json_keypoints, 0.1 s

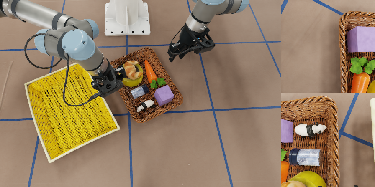R 508 -62 121, -9 22 -97, 38 -89 -24, 54. L 396 213 140, 9 -22 -97, 39 -89 24, 56. Camera 872 2 803, -42 5 -90, 7 100 3
{"right": {"points": [519.3, -88.8, 237.6, 493.7, -28.9, 130.2, 522.1, -94.9, 112.1]}, "left": {"points": [385.0, 239.8, 256.8, 410.3, 179.5, 149.3, 381.0, 246.7, 131.2]}}

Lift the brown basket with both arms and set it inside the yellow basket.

{"right": {"points": [519.3, -88.8, 237.6, 493.5, -28.6, 130.3, 522.2, -95.2, 112.1]}, "left": {"points": [396.1, 206.5, 237.1, 420.9, 146.0, 129.6, 392.3, 213.4, 111.6]}}
